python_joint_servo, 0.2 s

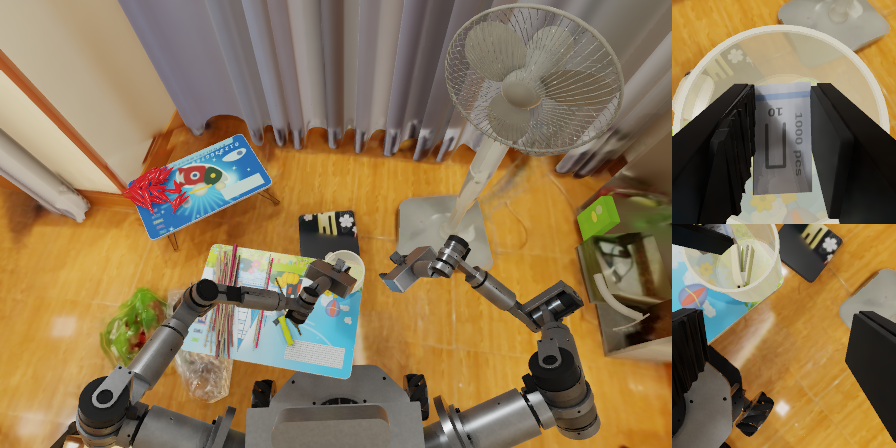R joints 134 -69 -112 -98 45 93 16, 399 -183 273, 32 25 -91, 63 -77 0, 72. L joints 21 97 19 -58 -30 39 -95, 451 -32 137, 49 -32 -81, -54 -84 0, 26. Camera 4 -15 1507, 41 0 -91, -4 -100 -2
right.servo_j([2.346, -1.207, -1.962, -1.708, 0.780, 1.622, 0.277])
right.gripper.move(0.072)
left.servo_j([0.360, 1.687, 0.331, -1.005, -0.519, 0.683, -1.652])
left.gripper.move(0.026)

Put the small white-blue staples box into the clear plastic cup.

right.servo_j([2.345, -1.210, -1.961, -1.705, 0.786, 1.615, 0.272])
left.servo_j([0.365, 1.701, 0.340, -0.972, -0.524, 0.666, -1.650])
left.gripper.move(0.021)
